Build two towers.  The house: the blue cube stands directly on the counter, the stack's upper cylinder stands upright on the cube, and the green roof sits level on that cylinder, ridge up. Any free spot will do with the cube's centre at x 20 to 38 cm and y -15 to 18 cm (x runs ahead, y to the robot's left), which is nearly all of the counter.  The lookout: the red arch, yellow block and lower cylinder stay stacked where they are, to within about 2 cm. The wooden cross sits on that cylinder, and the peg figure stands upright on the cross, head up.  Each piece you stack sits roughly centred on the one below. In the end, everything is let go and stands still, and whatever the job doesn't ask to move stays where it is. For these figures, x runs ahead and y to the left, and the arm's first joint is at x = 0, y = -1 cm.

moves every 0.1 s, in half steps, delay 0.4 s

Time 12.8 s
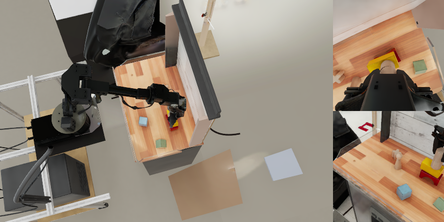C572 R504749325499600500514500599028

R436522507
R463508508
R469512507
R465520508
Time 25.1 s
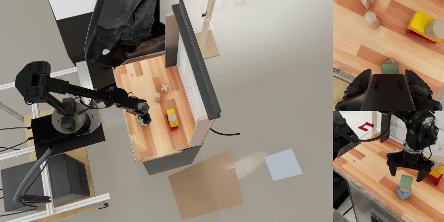C572 R479753329512599511431500573055

R531512554493476504500
R529512552495478504500
R528514550493476504500
R531516552492474502500
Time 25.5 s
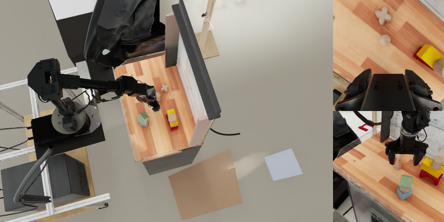C572 R485754339508599508417502555055

R528516550492476502500
R523516539493478504500
R519516532495480504500
R515512525494482502500
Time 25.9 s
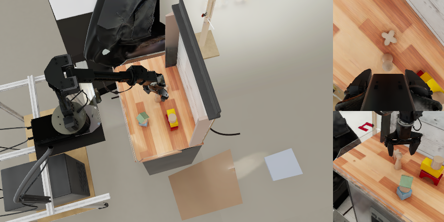C572 R491757351505600506409502542055

R515510519494484502500
R512508515496488501500
R507504509496494501500
R505504503496494499500
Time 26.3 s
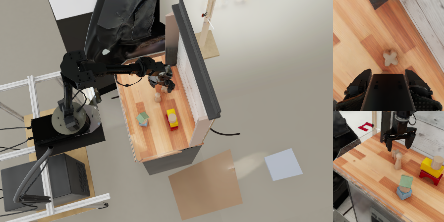C572 R495760358502600504405501530055

R507508502498492499500
R509510504498492499500
R510512506498492501500
R507508504498492501500
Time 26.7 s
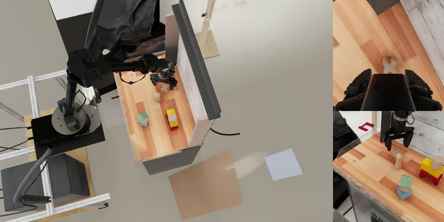C572 R496762360501600502403500525055

R507504502
R507496502
R504496501
R504496501
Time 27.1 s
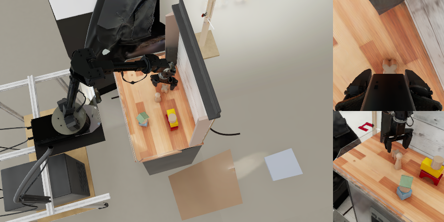C572 R496764360499600501402499520055

R504496501
R504498501
hold
hold
hold
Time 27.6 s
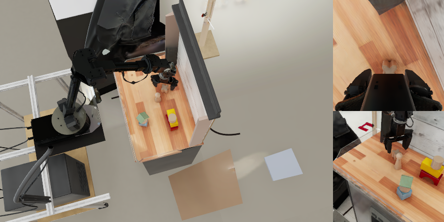C572 R497764360499600501402499520055

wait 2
R497518497
R493536496
R493544496500500500490
R488546495499500502490
R493528496499500502462
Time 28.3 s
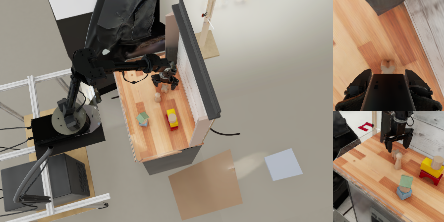C572 R497765361501600501402501519055

R493512498499500502467
R493506498499500502481
R495504497501500502489
R495504497501500502489
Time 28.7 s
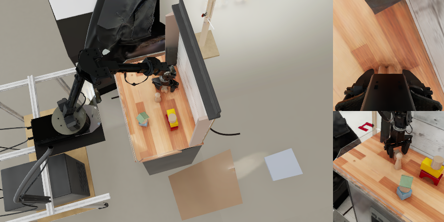C572 R497772360501600500402501518033

R495504497499502502489
R498480499501500502490
R500460500501498502490
R504430493500484500490
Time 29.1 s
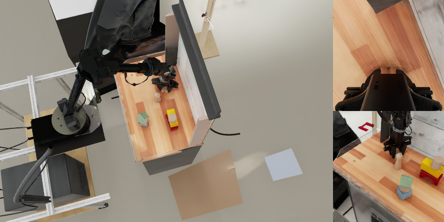C572 R497772360501600500402501518025

R510408485501472498490
R520400466502470493490
R523404446502472493490
R523428432503478495490
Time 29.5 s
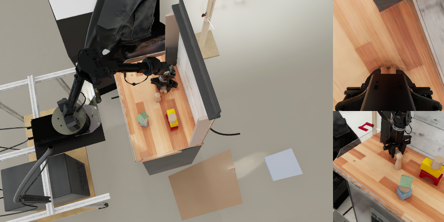C572 R496769360498600499401498514025

R526448429503480495490
R519462435501484498490
R519468433501486496490
R520472428501484496490
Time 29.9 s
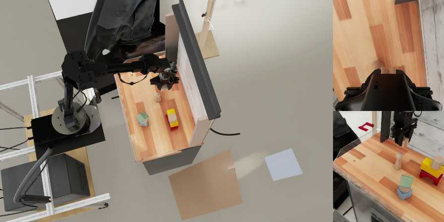C572 R498751352499600500401499487025

R517476433499486498490
R513482455499492496490
R511488464501492496490
R511492464501486498490
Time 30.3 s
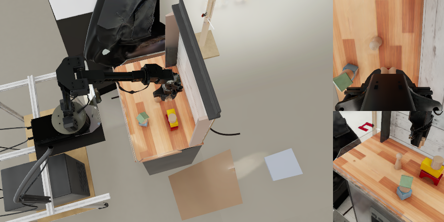C572 R501747339499600501404499472025

R510494462501490498490
R510494468499492498490
R508494477499494498490
R506494486
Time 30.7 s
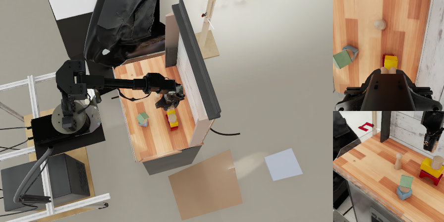C572 R502746331499600500407499462025

R505500488499498498490
R506506490499494498490
R506510490499494498490
R505510488499496498490
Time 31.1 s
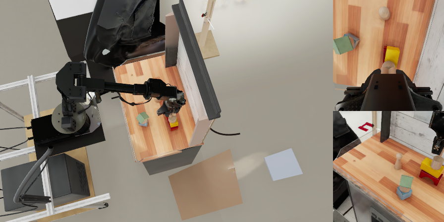C572 R503745328500600500409500458025

R503510489
R501506489
R500502494
R500500494
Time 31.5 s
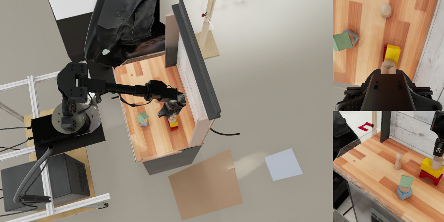C572 R504746327500600500411500454025

R500500494
R500500494
R501500496
R501500496
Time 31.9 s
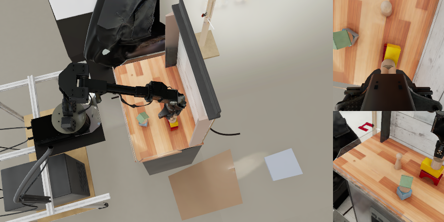C572 R504747326500600500412500453025

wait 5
R499506502
R499510504
R498510507
R498508507
R497508505
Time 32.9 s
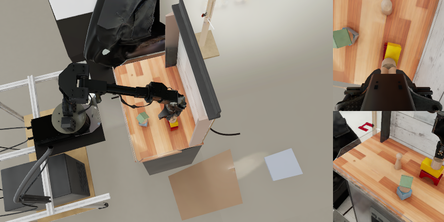C572 R504748326501600500411501454025

R497506505
R500504506502498499514
R499502504502500499514
R497500505501500502511
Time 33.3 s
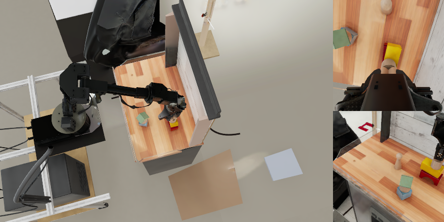C572 R504749325501600500411501454025

R498500507
R499500504
hold
hold
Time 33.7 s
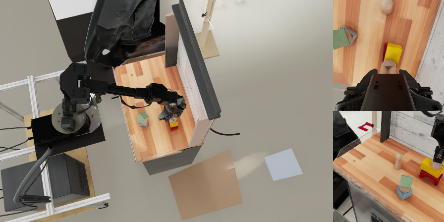C572 R504750325501600500412501453038

R499480504500498500518
R500460506500498500518
R490466525501492498510
R482476547500486494500
R469494562501484496500
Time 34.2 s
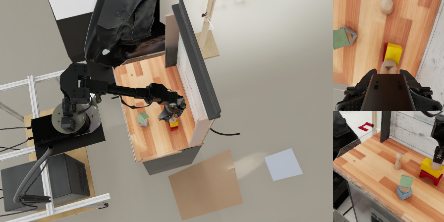C572 R504750325500600500412500453042

R463508568500484500500
R464510566500488500500
R478502541501492498500
R484506533501494498500
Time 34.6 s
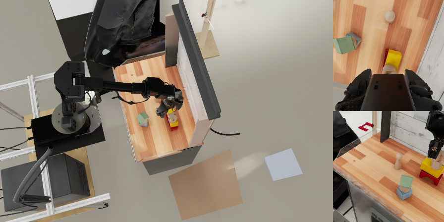C572 R500746332499600500416500446055

R481512536501494498500
R479514537499492498500
R482510534499494498500
R487504527501496498500
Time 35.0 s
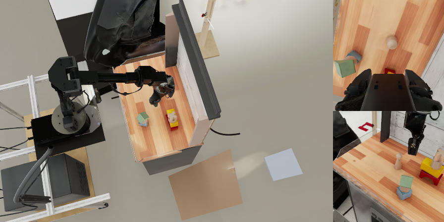C572 R495749341499600500419499441055

R490500517
R494504510501498498500
R498508507
R496512507500498500500
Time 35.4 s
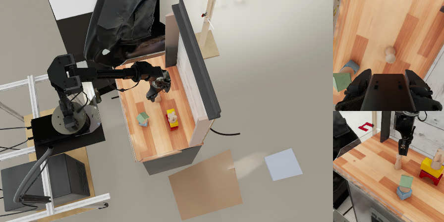C572 R491752347499600500422499438055

R496512507500496500500
R496514507
R496514507
R497508505
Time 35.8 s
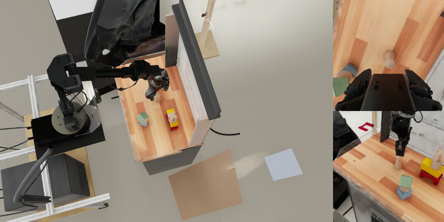C572 R491753348501600500423501437055

R495504504
R497502503
hold
hold
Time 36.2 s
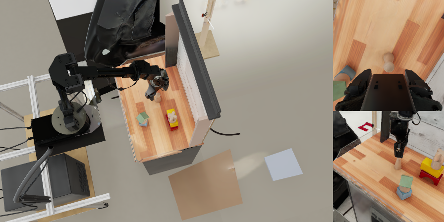C572 R490755349501600500423500436055

hold
hold
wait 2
R501518502
R501538502
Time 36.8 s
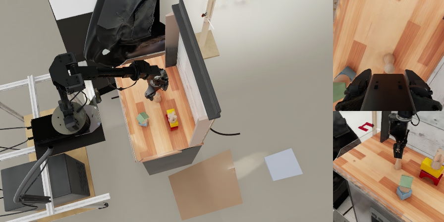C572 R490756349501600500424500435055

R498550501501498502483
R496548501501498502483
R496528501501500502460
R498510501499500504469
R501500502501500502482
R501502504500500500491
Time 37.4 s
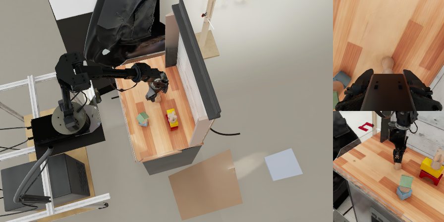C572 R491764349502600500424502435040

R501502502500500500491
R501500502501498502491
R502480501
R504462499
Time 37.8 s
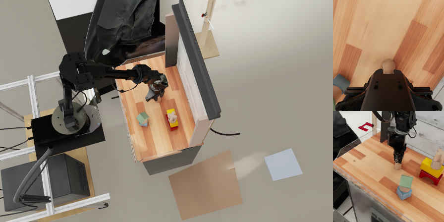C572 R490765349501600500424501435019

R510432491
R516408483502500493490
R527400470502500493490
R533400454502502493490
R537412438500504494490
R541418431500502494490
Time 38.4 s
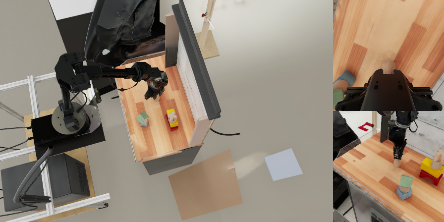C572 R490756349498600499424498435019

R539436431
R534452437500504494490
R527468447
R517478464
